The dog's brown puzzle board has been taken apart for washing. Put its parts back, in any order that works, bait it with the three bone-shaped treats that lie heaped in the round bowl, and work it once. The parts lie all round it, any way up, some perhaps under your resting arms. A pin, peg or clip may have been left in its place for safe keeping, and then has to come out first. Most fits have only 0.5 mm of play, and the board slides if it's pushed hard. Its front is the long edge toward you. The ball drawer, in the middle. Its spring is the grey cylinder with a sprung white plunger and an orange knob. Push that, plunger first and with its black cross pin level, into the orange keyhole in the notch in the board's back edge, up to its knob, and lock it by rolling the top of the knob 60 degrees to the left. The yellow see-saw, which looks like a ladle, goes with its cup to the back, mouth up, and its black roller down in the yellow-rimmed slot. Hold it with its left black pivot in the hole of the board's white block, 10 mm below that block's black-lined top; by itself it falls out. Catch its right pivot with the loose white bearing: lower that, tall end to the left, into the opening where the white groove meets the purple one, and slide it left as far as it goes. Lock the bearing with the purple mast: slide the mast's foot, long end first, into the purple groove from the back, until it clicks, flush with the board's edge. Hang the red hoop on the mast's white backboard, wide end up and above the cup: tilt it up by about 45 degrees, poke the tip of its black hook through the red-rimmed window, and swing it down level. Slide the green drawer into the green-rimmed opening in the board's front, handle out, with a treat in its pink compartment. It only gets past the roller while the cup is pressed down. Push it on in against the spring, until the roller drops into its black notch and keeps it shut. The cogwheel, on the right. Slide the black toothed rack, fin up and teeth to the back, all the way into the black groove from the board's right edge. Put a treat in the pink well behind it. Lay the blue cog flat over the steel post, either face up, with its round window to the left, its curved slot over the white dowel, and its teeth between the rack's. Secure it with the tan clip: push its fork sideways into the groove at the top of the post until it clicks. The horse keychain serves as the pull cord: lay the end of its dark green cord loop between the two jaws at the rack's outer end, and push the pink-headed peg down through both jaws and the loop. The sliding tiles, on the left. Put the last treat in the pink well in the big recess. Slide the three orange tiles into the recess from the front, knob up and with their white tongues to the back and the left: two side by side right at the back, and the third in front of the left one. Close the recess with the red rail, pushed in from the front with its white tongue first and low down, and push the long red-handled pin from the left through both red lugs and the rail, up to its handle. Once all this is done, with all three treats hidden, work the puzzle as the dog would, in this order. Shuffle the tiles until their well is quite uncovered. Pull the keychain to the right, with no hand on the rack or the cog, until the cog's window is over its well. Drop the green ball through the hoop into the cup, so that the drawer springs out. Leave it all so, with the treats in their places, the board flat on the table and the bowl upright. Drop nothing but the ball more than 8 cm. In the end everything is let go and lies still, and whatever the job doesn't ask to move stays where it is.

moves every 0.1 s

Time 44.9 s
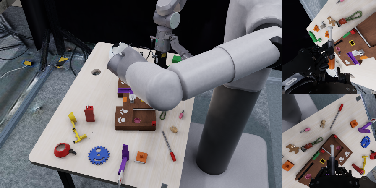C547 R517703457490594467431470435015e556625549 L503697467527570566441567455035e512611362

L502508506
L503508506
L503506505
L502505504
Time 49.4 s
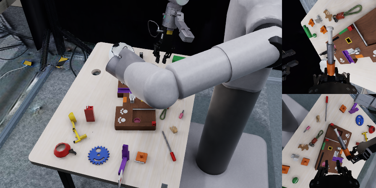C547 R521689476479591463410468471024e577620566 L496703470520572567447565446022e511613365

R505503517497512498500 L474513505497490501490
R505504517497512499500 L474514506497490501490
R506504519497514498500 L471517507497488501490
R507504518497513498500 L474517505497489501490
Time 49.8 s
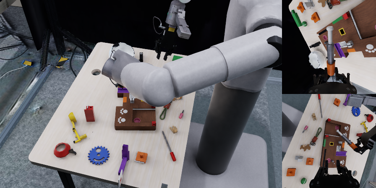C547 R522690482474589463406468489024e586620569 L485709472508575566456562435022e510617370

R505504518497513498500 L475518505497490500490e499516511
R506505519497513498500 L472520506497489500490e499518513
R505505518498512498500 L474520506498489500490
R506505518497513498500 L475521506497490501490
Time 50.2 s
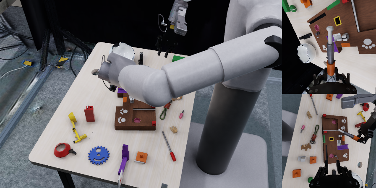C547 R523691489469588465405469507024e594620571 L474716473498577563466559427022e509622375

R506505518497514498500 L474523505497489501490
R507506519497513497500 L475522506497489501490
R506506518497512498500 L475524505497490500490
R505506519497513498500 L474525506497490500490
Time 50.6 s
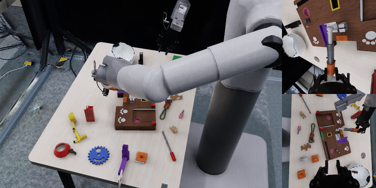C547 R525692495464587466408472526024e602618573 L463725475488580559477556420022e510628384

R507507518498513498500 L475525505497490501490
R507507519498513498500 L476525504497489501490
R507508518497513497500 L475525503497488500490
R506507518497513498500 L476524503497489500490
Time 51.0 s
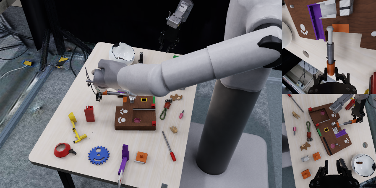C547 R526694502460586470414475544024e608616573 L452735476479582553490552415022e512635394

R506508519497513498500 L483524492497491500490
R507509521497514498500 L489526480498492500490
R506508518498512498500 L493521479498494501490
R507509521497514497500 L498513488498497500490
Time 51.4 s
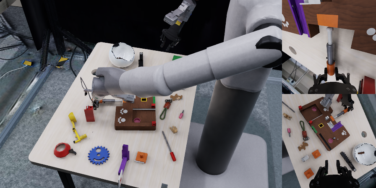C547 R528696508457586473421479558024e613613574 L448742471473583549498550413022e514640399

R507510524496517498500 L500503498
R508513528496519497500
R509514527496519497500
R508514528496519497500
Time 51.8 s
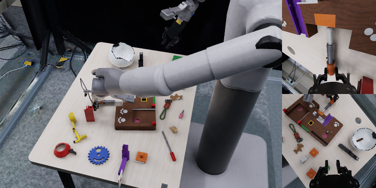C547 R529700518452585479441486579024e618609573 L447743470473584548499549413022e514640399

R509515528496519497500
R509516528496519497500
R509516527496519497500
R509515525497517497500
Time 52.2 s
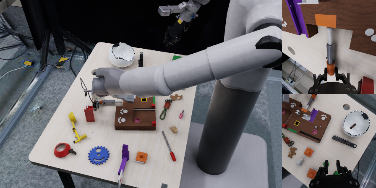C547 R531705528450585487464493593024e620606573 L448743470473584548498549413022e514640399

R508513521497514497500
R507510517497512498500
R504506512499507499500
R505506509500505499500
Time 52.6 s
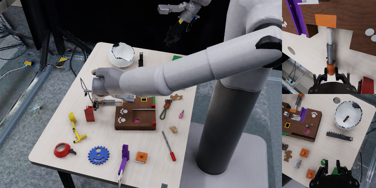C547 R533708533450586491477497597024e621606573 L448743470473584548498549413022e514640399

R504506509499506499500
R505506509499506498500
R504505509499505499500
R503504507499505499500
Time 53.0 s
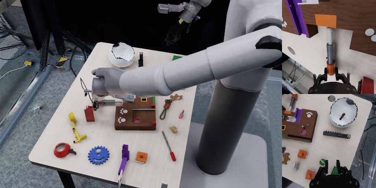C547 R533710535450586493483498599024e621606573 L448743470473584548498549413022e514640399

R504505507499504499500
R503504506499504499500
R504504506500504499500
R503503505
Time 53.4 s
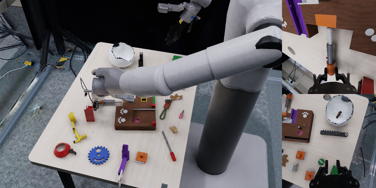C547 R534711538450586495489499599024e621605573 L448743470473584548498549413022e514640399

R503503502
R502502502
R502502501
R502502501
R502501500
R502501500
R502501500
R502501500
R502501500
R502501500
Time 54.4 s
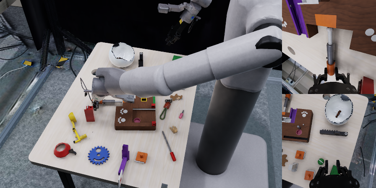C547 R534711538450587495490499599024e621606573 L448743470473584548498549413022e514640399

hold
hold
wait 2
R495501493500493501500
R489502485500485502500
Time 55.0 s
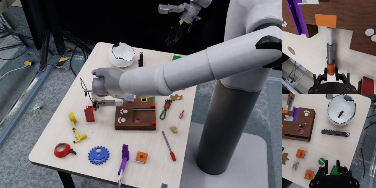C547 R534712536450586492483499598024e621606573 L448743470473584548498549413022e514640399

R485502481500482502495
R484501481501482503495
R483500481501482504493
R484501481501482503500
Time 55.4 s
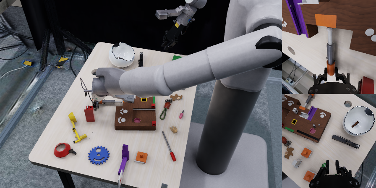C547 R529713528451585480457497590018e618611573 L448743470473584548498549413022e514640399

R484502481501482503495
R483502481500482503500
R484503481500482503495
R483504481501483504500
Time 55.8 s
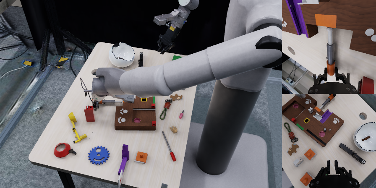C547 R524714521455583468435494576013e612616573 L448743470473584548498549413022e514640399

R483504480501482504500
R483505479501482503500
R482505480501482503500e482521494
R483505479500482503500e481521493
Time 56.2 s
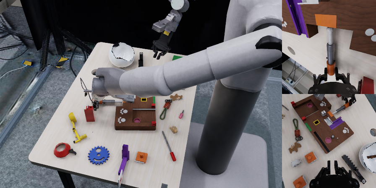C547 R518717513462582458418491556011e605623571 L448743470473584548498549413022e514640399

R484507480500483503495
R484509480500482503495
R482508480500482503500
R482509480501482504500
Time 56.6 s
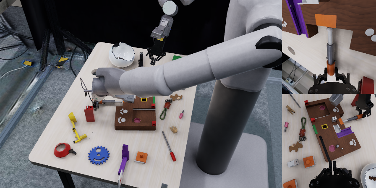C547 R514720507470581450408488537003e598629569 L448743470473584548498549413022e514640399

R483509480501482504496
R484510479501482503500
R482511480501482503500
R482511479501481503500
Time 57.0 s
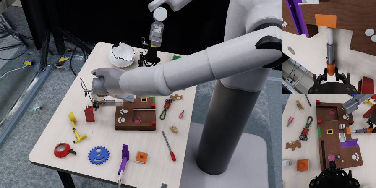C547 R509726498482581444402484508000e585635563 L448743470473584548498549413021e514640399

R483512480501481503500
R483512479501482504500e470516476
R484512481501484503500e473515475
R486510482500487502500
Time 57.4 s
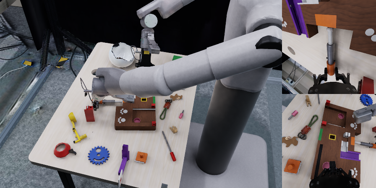C547 R504731491493581442403480484000e574640555 L448743470473584548498549413021e514640399

R488509486500489502500
R492504492500493501500
R494503493501495501500
R494504494501494502500
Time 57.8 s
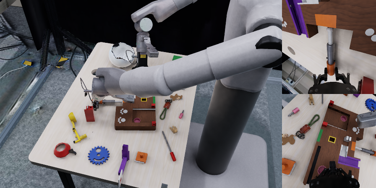C547 R501733488498581442406478474000e569642550 L448743470473584548498549413021e514640399

R494504493501494501500
R494503495501495501500
R494502495500496501500
R495502495500496501500
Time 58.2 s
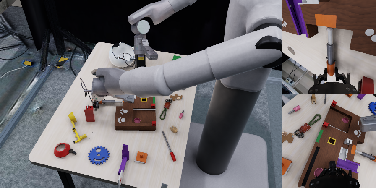C547 R500735486501581442408477467000e565642546 L448743470473584548498549413021e514640399

R496502496501496501500
R496502496501496501500
R496501497
R497500498
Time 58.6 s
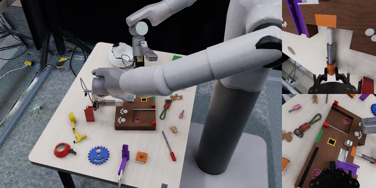C547 R499736485502582442410477464000e563643544 L448743470473584548498549413021e514640399

R498499499
R498499500
R498499500
R498499499
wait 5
R499503501
